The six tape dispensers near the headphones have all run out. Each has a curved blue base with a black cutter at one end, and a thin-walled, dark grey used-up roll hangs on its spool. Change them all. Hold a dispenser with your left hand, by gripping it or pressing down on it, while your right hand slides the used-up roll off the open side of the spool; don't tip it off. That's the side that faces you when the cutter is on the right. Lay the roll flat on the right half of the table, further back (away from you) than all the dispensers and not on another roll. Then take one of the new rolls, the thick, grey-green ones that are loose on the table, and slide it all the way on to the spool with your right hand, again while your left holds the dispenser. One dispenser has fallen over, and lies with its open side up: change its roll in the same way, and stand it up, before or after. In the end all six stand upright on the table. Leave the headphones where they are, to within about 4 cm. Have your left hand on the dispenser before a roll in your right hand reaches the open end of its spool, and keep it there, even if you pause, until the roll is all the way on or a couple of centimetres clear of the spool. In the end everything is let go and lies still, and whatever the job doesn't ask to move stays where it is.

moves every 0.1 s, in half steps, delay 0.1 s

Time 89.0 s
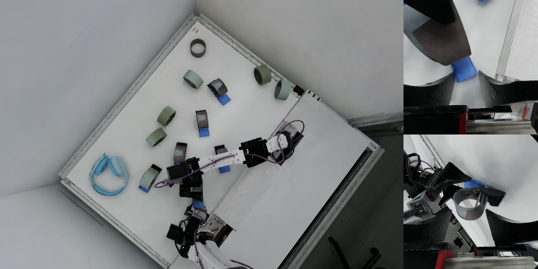C586 R498775200500571429495571570091 L499791183529556578594500465060

R501536482
R499528493
R500518500
R500512503
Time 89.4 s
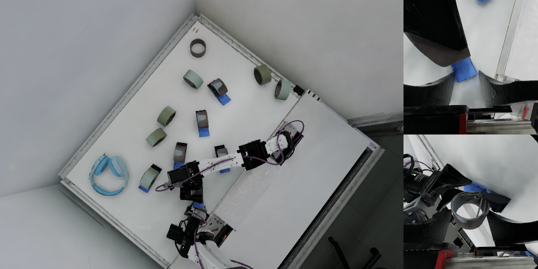C586 R498779196500570429495571570091 L499791183529556578594500465060

R501512504
R503512503
R503510503500502497487
R501506504502502499487
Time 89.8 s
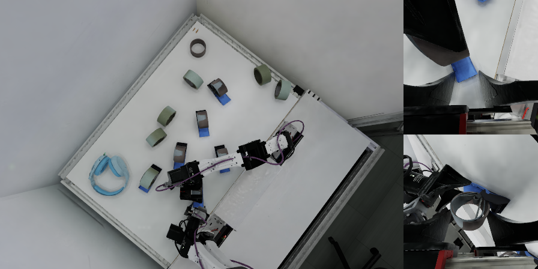C586 R499780196500570429496571570089 L499791183529556578594500465060

R500502503500502500490
R498502501500502500495
R498502501500500500495
R500500503
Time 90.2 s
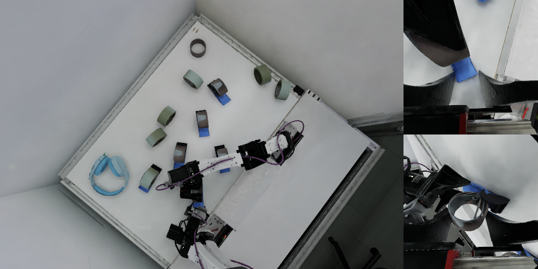C586 R499780196500570429498571570082 L499791183529556578594500465060

R500500503501500502506
hold
R521490501500500503500
R544478500498500507500
R565480504
R577478500
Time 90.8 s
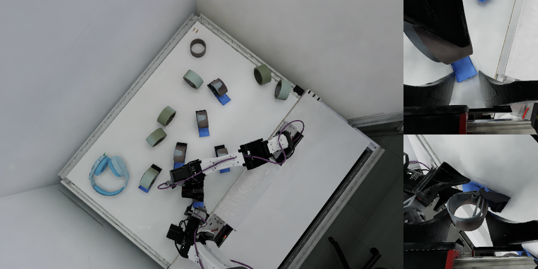C586 R502780197499570428497572570082 L499791183529556578594500465060

R571476499
R566472498
R557428510503500513500
R544376519505502525500
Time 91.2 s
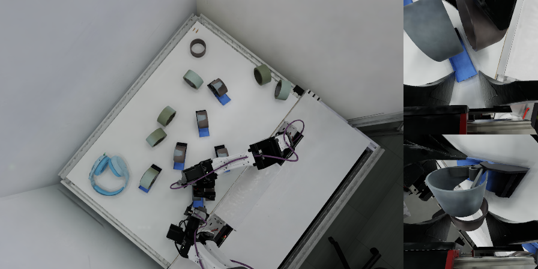C586 R515782198501571430499570571082 L499791184529556578594500465060

R524346545508508535500
R518342573512512534500
R515384591516516526500
R511430602519518513500
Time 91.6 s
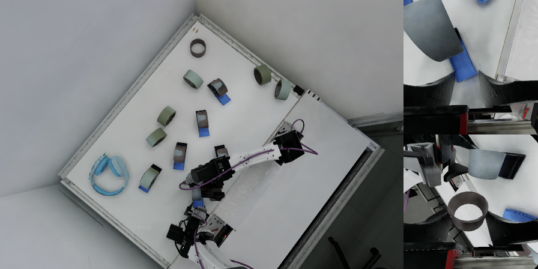C586 R519761203486572432489567573082 L499791184529556578594500465059

R508456602519518508500
R512476572515512503500
R513470570515510506500
R508464573513512510500
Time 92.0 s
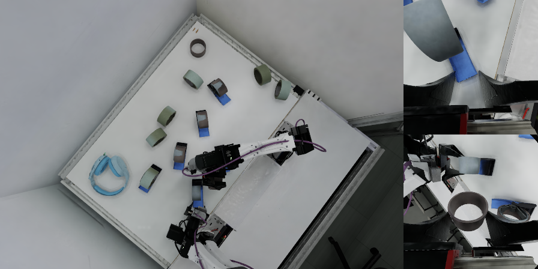C586 R518755217475576440494560579082 L499791184529556578594500465059

R505458589513514513500
R504462572512512511500
R507466572512512511500
R508472573512512511500
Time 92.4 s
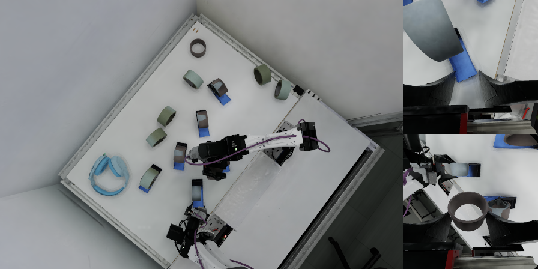C586 R516751229467578447498556583082 L499791184529556578594500465059

R506472590513514513500
R506474575512512511500
R508474573512510511500
R509478572514510511500
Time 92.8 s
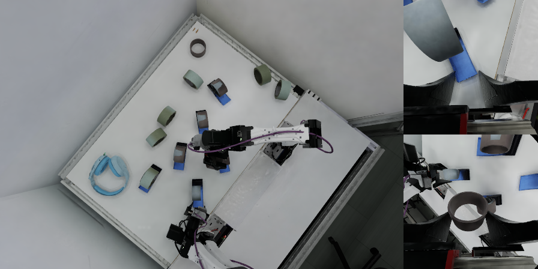C586 R516748240459579454503551586082 L499791184529556578594500465059

R511480586514512511500
R509482572513512510500
R509482572513510513500
R512486572514510511500
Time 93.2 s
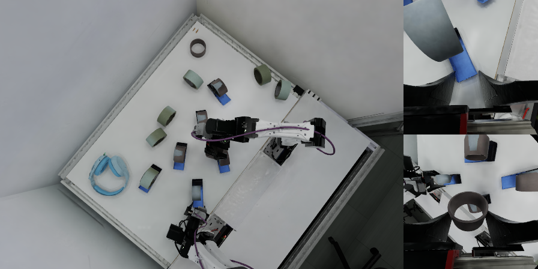C586 R516747252453580463508546588082 L499791184529556578594500465059

R512486588516514513500
R507484572513512513500
R505482570514510514500
R504484572515510516500
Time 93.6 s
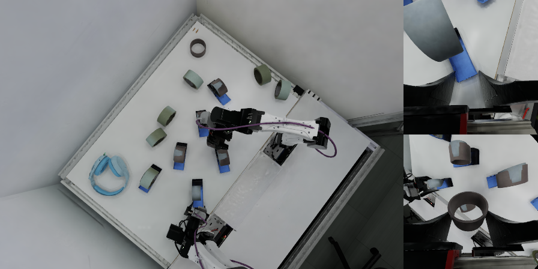C586 R518748263448580471514542590082 L499791184529556578594500465059

R502484588518514519500
R500482572517510517500
R498480574517510517500
R496480575519510518500
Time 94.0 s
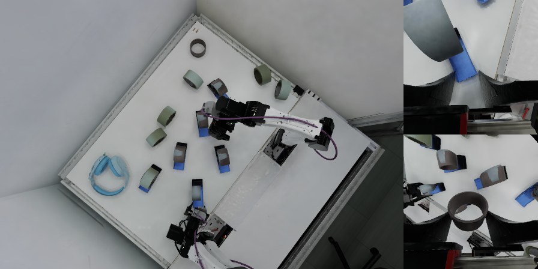C586 R519748275443580480520537591082 L499791184529556578594500465059

R499482591521514519500
R498482574518512516500
R495480573518510516500
R492484576518510516500
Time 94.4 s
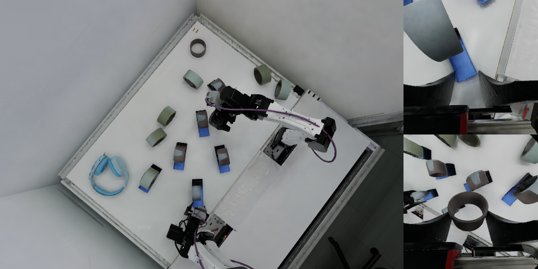C586 R520749286439579490526532591082 L499791184529556578594500465059

R495488592520512515500
R496490578517512512500
R493492578517510512500
R490500580518510509500
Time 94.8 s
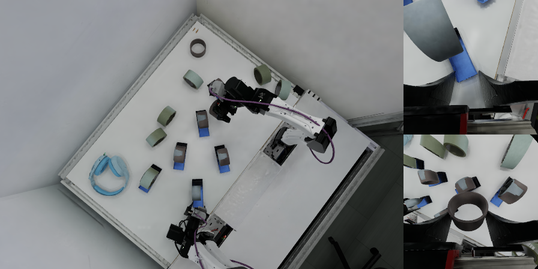C586 R521749297436577500532527591082 L499791184529556578594500465059

R490506596518514509500
R491506582516512507500
R491500582517512512500
R492492586520512512500
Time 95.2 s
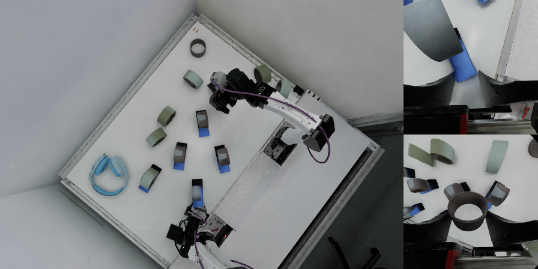C586 R521751309435576508538523589082 L499791184529556578594500465059

R492488602523516515500
R491488584519512513500
R490488583520512512500
R490490586521512514500
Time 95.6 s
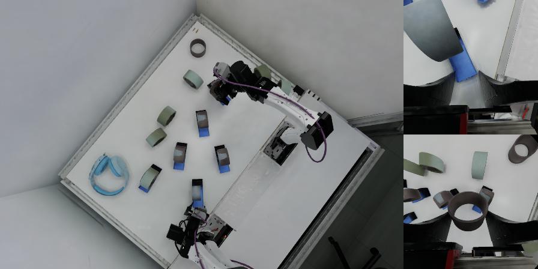C586 R522752320434572518545519587082 L499791184529556578594500465059

R492494602524516514500
R493494583520512512500
R492494586520512512500
R489494588523512512500
